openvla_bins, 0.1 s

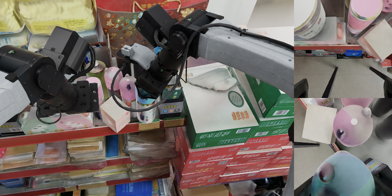R 0 -30 629, -36 40 84, 48 -69 54, 59. L -179 17 568, -7 22 97, 99 -10 9, 85. Camera 670, 0 -61 -79

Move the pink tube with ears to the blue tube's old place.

130 125 134 128 129 129 124 128 128 128 128 128 128 223
